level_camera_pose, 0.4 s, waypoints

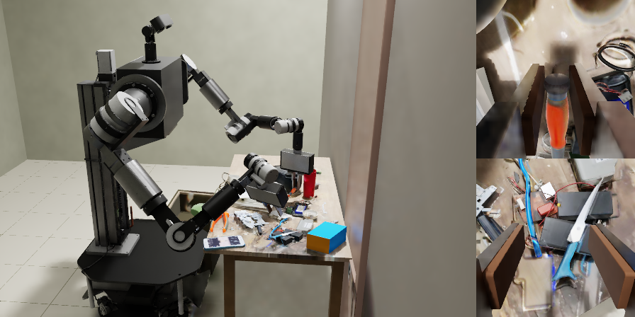R 137 786 1581, 32 84 43, 81 0 -59, 39. L 258 842 1940, 1 100 1, 86 0 -52, 14. Camera 913, 0 34 94, 100 0 0
R534697645532584543581500441039 L565711735501600501586500448014

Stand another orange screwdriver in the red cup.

R534697645532584543581500441040 L566694733522595524574500433009
